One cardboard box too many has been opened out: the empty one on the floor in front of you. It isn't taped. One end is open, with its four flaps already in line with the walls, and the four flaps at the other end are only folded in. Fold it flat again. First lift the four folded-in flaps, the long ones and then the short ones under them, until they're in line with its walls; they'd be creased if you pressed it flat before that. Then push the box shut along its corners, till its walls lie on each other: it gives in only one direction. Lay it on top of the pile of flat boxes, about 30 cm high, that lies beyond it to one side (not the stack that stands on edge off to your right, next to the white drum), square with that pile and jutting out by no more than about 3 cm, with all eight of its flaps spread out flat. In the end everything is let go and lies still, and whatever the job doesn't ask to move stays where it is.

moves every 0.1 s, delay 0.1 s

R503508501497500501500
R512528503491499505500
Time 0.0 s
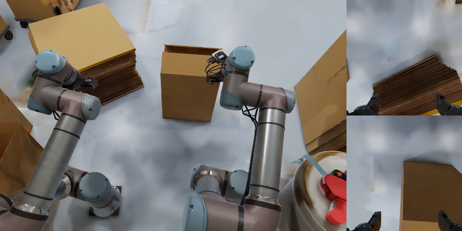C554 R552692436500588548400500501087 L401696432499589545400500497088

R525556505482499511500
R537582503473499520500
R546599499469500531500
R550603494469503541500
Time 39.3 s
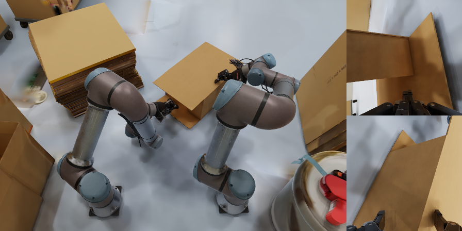C554 R564754485437576516426435519076 L506781470575548545460588475001

L501494503502505497500
L501494503502504497500
L501495503502504497500
L501495503502504498500
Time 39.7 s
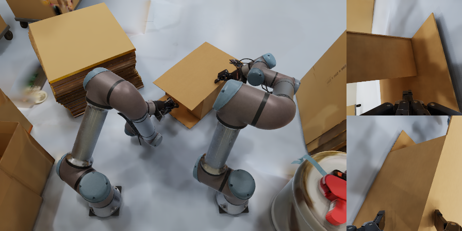C554 R564754485437576516426435519076 L506779471578545543461589478001

L501495503501504498500
L501496502501503498500
L500496502501503498500
L500496502501503498500
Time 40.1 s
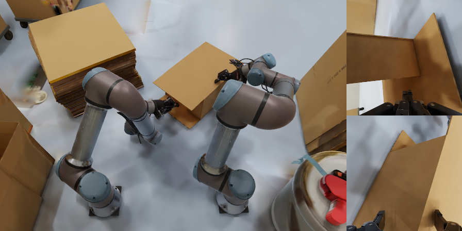C554 R564754485437576516426435519076 L507778471581543541462590480001

L500496502502503498500
L501496503502503498500
L501496503502503498500
L501496503501503498500
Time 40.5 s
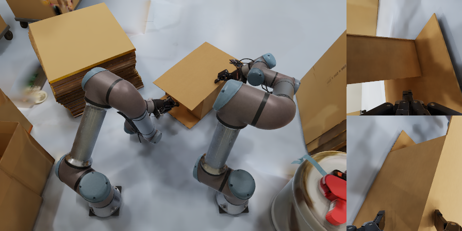C554 R564754485437576516426435519076 L507777472582541539463591482001

L501496502501503498500
L500497502501503499500
L500498501
hold
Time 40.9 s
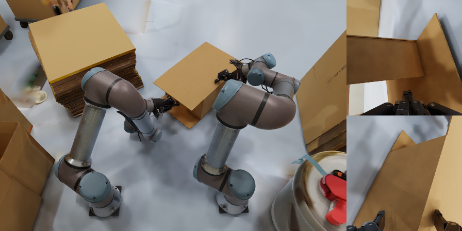C554 R564754485437576516426435519076 L507776472584540537464592484001

hold
hold
hold
hold
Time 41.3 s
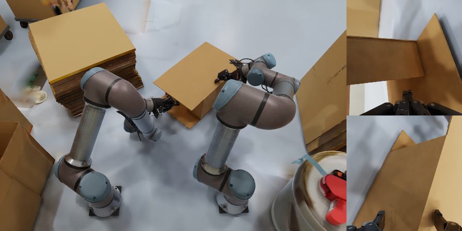C554 R564754485437576516426435519076 L507776472584540537464592485001

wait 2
L506500502500501500500
L511500504500502499500
L517500506500504499500
L521501506500505499500
L523501506500506500500
L524501506500506500500
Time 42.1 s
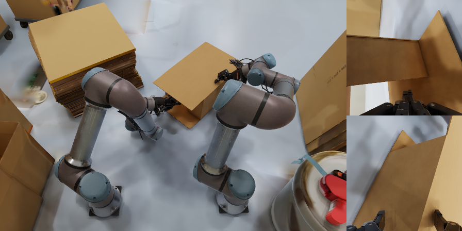C554 R564754485437576516426435519076 L510776474585539535464592486001

L524501506500506500500
L524501506500505500500
L524501507500503500500
L524501507
